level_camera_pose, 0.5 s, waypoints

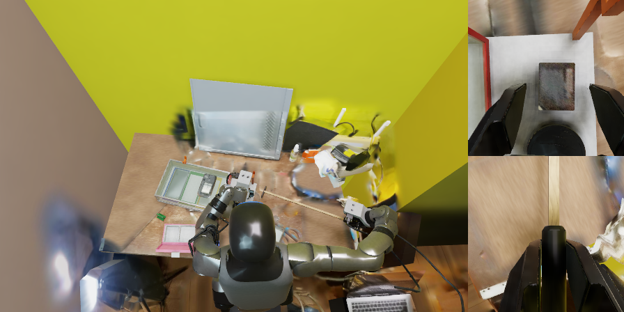R 406 1045 315, -38 91 17, 41 1 91, 18. L 18 1112 470, 15 87 46, 96 0 -30, 57. Camera 1156, -2 87 50, 100 2 0
R602761329462591517541501591018 L504778368515587546596500470057

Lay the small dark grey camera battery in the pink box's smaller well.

R602761329462591517541501591000 L505781368514587547596500471058
